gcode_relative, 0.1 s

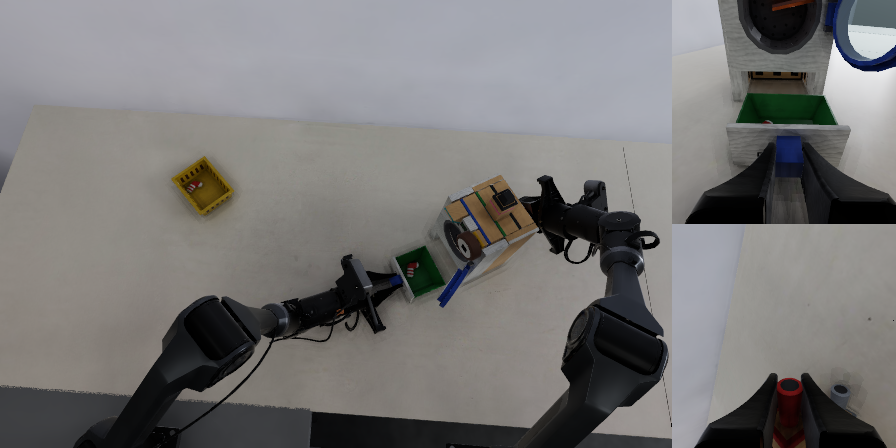R 506 -407 81, 60 36 -71, -61 -37 -71, 17. L 342 -140 28, 43 -86 -27, -90 -44 1, 18. Camera 71 -36 966, 39 2 -92, 6 -100 0

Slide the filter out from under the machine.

T1 G91 G1 X0.0 Y0.0 Z0.0 A0.0 B0.0 C0.0 S0.0
T2 G91 G1 X-2.5 Y4.2 Z0.0 A0.0 B0.0 C0.0 S0.0
